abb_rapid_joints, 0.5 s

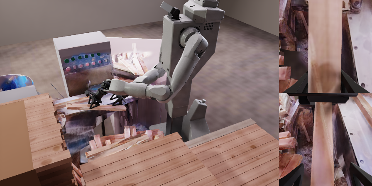R joints -9 -3 41 92 -23 -31 -46, 600 78 85, 89 -1 -46, 4 -99 10, 67. L joints 46 26 -59 -74 89 28 -49, 775 95 97, 66 -2 -75, 6 -99 8, 42. Torso joints -237. Base. Head 3 58. Camera 865 1636 1240, -25 -79 -56, -95 30 0
T_ROB_R: MoveAbsJ [-8.7,-2.7,41.5,92.2,-23.2,-31.2,-45.9], vmax, fine, tool0;
T_ROB_R: g_MoveTo 67.1;
T_ROB_L: MoveAbsJ [46.0,26.1,-59.2,-74.0,89.0,28.5,-48.6], vmax, fine, tool0;
T_ROB_L: g_MoveTo 42.3;
Set_torso [-236.5];
Set_base [0.0,0.0,0.0];
Set_head [2.7,57.7];

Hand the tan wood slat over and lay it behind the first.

T_ROB_R: MoveAbsJ [-8.7,-2.5,41.5,92.2,-23.3,-31.3,-45.4], vmax, fine, tool0;
T_ROB_R: g_MoveTo 68.0;
T_ROB_L: MoveAbsJ [46.2,26.1,-59.2,-74.1,88.9,28.4,-48.7], vmax, fine, tool0;
T_ROB_L: g_MoveTo 0.0;
Set_head [2.6,57.7];
